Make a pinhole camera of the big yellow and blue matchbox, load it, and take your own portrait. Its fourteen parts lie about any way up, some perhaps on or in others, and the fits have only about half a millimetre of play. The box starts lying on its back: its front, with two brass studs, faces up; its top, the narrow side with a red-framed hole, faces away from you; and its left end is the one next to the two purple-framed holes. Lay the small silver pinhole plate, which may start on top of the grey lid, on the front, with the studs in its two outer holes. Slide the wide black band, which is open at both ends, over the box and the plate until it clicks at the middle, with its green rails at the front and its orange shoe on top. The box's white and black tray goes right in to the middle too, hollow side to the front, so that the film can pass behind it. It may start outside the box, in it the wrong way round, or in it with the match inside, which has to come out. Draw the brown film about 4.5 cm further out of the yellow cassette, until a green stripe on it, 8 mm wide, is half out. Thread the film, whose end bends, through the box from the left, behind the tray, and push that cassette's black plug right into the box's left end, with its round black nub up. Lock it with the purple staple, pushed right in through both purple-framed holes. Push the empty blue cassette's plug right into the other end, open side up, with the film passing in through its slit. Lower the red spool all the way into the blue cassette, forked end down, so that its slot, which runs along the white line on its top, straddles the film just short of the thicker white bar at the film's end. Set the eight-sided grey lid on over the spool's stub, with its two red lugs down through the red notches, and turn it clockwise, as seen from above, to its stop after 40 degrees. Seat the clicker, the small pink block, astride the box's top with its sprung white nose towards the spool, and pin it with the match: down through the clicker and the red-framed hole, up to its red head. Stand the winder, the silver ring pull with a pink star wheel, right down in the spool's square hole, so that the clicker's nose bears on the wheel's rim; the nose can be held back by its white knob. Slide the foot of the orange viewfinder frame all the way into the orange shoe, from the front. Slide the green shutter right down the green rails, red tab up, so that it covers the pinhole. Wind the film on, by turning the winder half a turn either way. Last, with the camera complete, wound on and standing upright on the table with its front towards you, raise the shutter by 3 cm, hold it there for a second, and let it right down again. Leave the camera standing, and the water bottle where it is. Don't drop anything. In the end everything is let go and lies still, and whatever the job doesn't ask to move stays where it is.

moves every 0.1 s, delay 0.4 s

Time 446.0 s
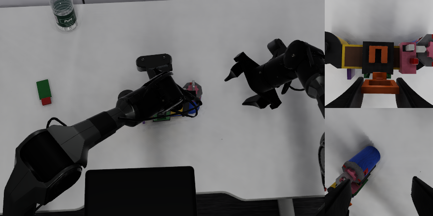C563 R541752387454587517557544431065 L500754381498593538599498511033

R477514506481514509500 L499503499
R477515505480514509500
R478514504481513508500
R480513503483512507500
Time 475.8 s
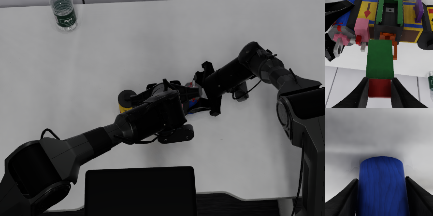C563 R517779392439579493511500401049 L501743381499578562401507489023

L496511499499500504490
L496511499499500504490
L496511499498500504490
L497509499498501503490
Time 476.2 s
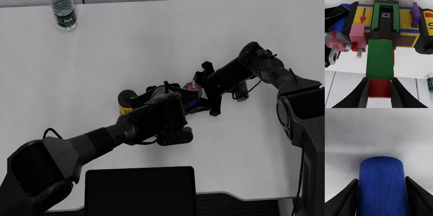C563 R517779392439579493511500401049 L500745381497579561401505489023

L498506499
L498503499
hold
hold
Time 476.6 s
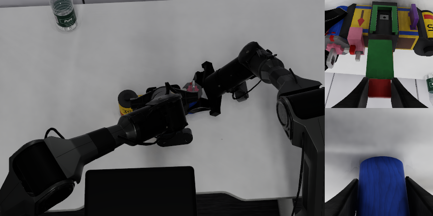C563 R517779392439579493511500401049 L500747381496579561401503489023

hold
hold
L500503500500499501490
L500505501499499501490
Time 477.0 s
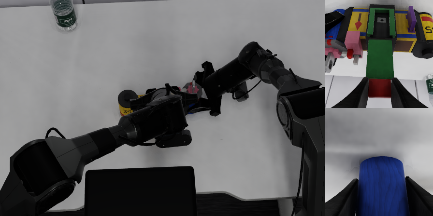C563 R517779392439579493511500401049 L499747380495580560401502490023

L500506500
L500505501
L500505501
L500506501
L500506500
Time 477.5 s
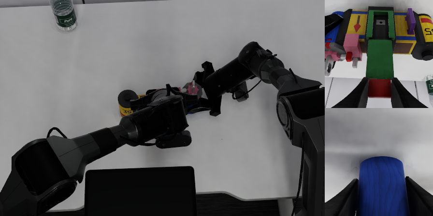C563 R517779392439579493511500401049 L499749380494580560400500490023

L499506500
L500505500
L500504500
L500503500
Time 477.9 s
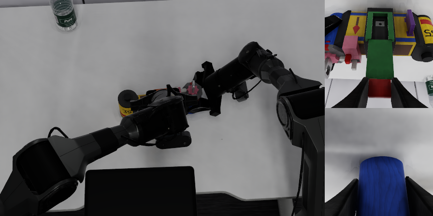C563 R517779392439579493511500401049 L499749380494580560401500490023

L500503500
L500503500
L500502500
hold
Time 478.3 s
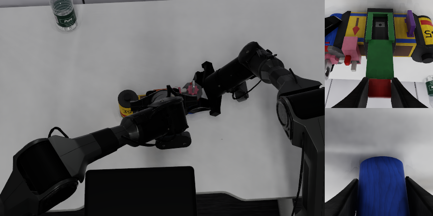C563 R517779392439579493511500401049 L499750380494580560401500490023

hold
hold
L500507500
L500515500
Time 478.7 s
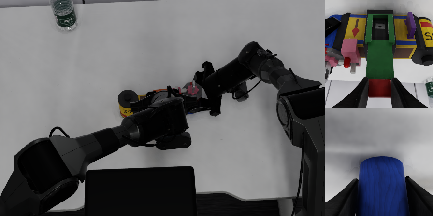C563 R517779392439579493511500401049 L499751380494580559401500489023

L500520500
L500521500
L501516501
L501512501
L501509501
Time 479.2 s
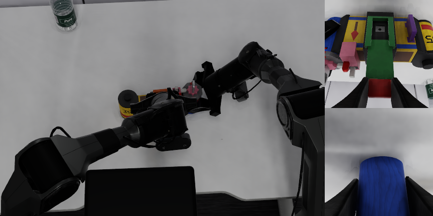C563 R517779392439579493511500401049 L499755380494580559401500489023

L501508501
L500509501
L500507500
L500507500
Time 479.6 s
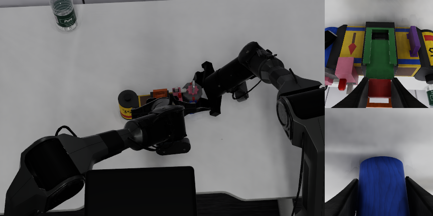C563 R517779392439579493511500401049 L499759380494580559401500489023

L501506501
L501504501
L501502501
hold
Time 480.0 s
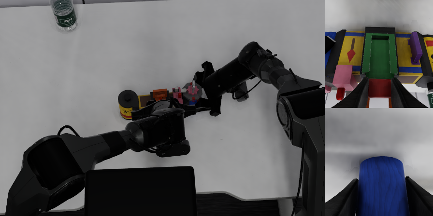C563 R517779392439579493511500401049 L499762380494580559401500489023

hold
L500501500500500501514
L500501500500500501509
L500501500500500501505
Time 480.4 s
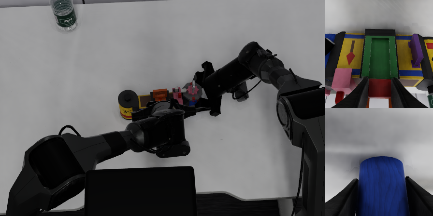C563 R517779392439579493511500401049 L499763380494580559401500489023

L501498500
L501498500
L501498500
L501489495
